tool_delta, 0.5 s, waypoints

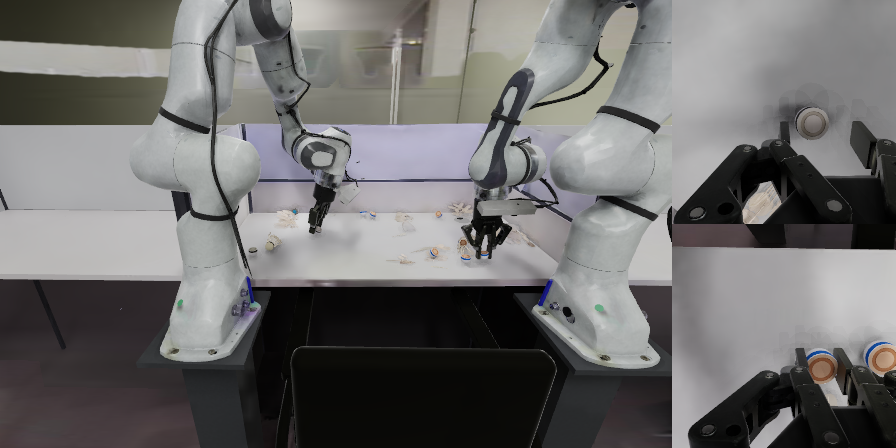R 427 456 852, 5 99 -10, -100 4 -1, 26. L -72 461 1058, -25 96 8, -34 -1 -94, 54. Camera 483, 0 39 92, 100 0 0

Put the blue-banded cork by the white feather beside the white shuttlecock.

R498502506500499499474 L506496511500501500501
